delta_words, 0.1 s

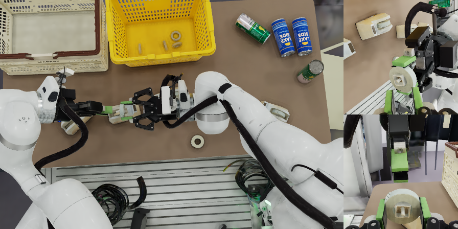R -156 1207 214, -100 0 -6, -6 1 100, 44. L -210 1174 210, 80 59 6, 59 -81 3, 24. Camera 1420, -1 99 17, 100 1 0

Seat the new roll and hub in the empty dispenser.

R close 40 L right 10 up 12 away 1 tipnear 1 tipleft 15 close 1
